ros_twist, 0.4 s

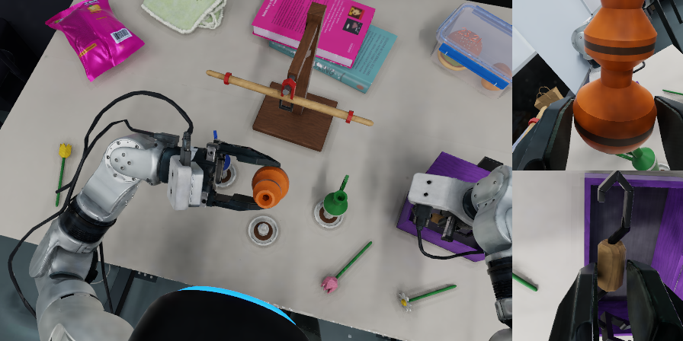R 314 -272 89, 6 2 -100, 98 -17 5, 14. L 240 16 262, 4 -100 1, -81 -4 -58, 46. Camera 88 -9 693, 36 9 -93, 25 -97 0

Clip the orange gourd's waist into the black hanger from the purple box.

right_twist: {linear: {x: -0.049, y: 0.112, z: 0.042}, angular: {x: 0.45, y: 0.02, z: 0.13}}
right_gripper: {position: 0.000}
left_twist: {linear: {x: 0.000, y: 0.000, z: 0.000}, angular: {x: 0.00, y: 0.00, z: 0.00}}
left_gripper: {position: 0.032}
